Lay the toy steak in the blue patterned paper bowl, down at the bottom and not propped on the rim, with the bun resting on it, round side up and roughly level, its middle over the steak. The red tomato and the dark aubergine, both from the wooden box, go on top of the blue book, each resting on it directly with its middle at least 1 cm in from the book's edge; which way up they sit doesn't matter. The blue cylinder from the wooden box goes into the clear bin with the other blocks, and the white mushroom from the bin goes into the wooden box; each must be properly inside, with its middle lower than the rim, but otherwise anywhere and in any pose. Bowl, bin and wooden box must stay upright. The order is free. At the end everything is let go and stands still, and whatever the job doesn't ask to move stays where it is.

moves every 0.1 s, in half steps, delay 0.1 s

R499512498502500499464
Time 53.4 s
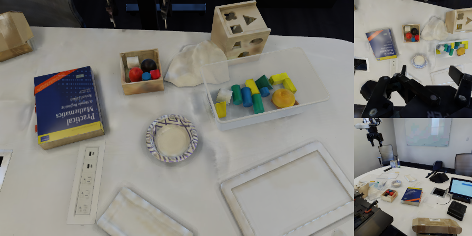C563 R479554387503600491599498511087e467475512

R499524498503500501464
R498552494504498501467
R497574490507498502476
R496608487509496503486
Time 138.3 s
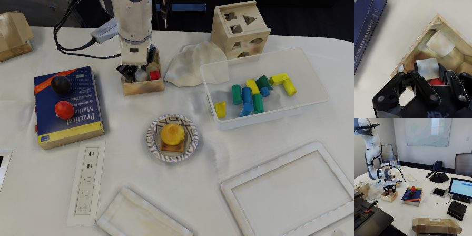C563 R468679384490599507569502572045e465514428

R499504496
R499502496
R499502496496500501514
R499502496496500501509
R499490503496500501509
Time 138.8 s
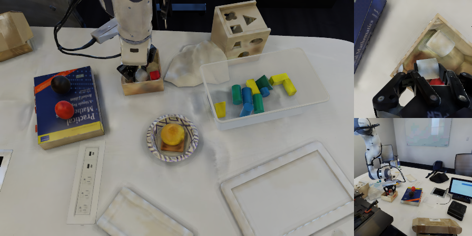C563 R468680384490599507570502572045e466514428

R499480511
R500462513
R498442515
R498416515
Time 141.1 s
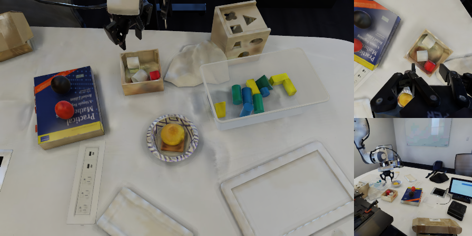C563 R468641384489599505570504572053e463487454

R498488515
R498490513
R497490511
R499492509
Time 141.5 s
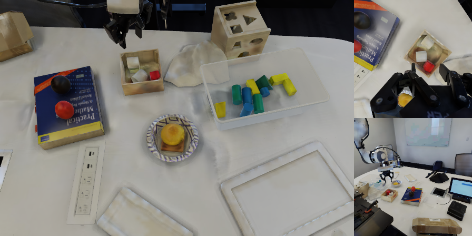C563 R468640385489599505570504572053e463487455

R499494509
R500494508
R500494506
R500494506
R498494507
R498496507
R498496507
R500496506
R499494504
R499494504
R499494504
R499496504
R500496506
R499496504
R499496504
R499496504
R499496504
R499496504
R499496504
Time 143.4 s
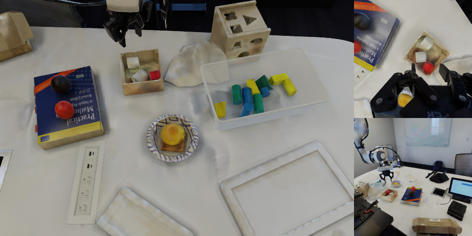C563 R468640385489599506570504572053e463486455

hold
hold
hold
hold
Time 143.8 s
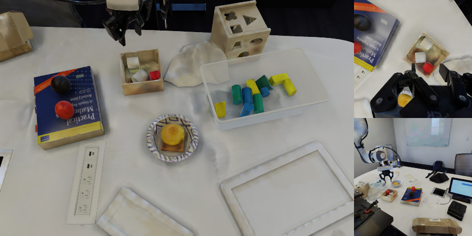C563 R468639386489599506570503572053e463486456

done
